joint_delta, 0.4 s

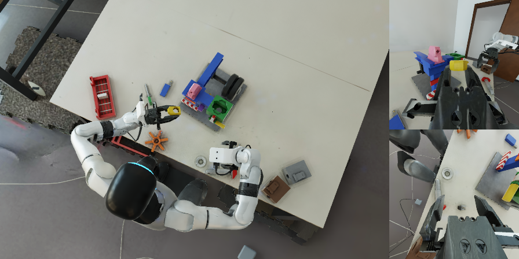R joints -39 -71 29 6 16 -9 85, 261 -177 116, 0 51 -86, 92 33 20, 68. L joints -48 60 -78 -1 -80 -41 -20, 321 36 184, 53 -82 21, -85 -51 14, 29. Camera 27 -169 1398, 21 9 -97, 41 -91 0

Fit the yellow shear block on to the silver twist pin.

R497446652565366398456501 L503498495496497501496471
